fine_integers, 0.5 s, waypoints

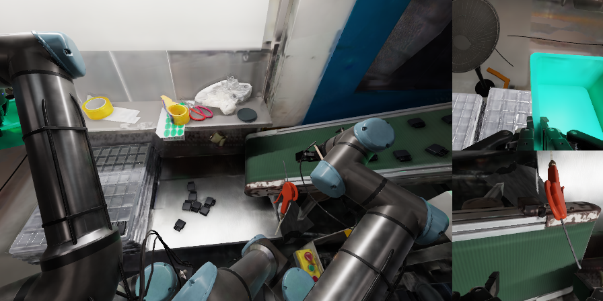R 378 -294 421, 48 0 -88, 0 100 0, 88. L 269 641 609, 0 50 -87, 97 19 12, 11. Camera -76 27 949, 68 0 -74, 4 -100 3
37783,-29373,42147,51,26400,53,8756,26920,64149,60924,-17210,-21606,-5808,1075

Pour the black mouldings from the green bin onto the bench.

37783,-29374,42147,51,26400,53,8760,26835,71014,65109,-15624,-21082,-7270,35
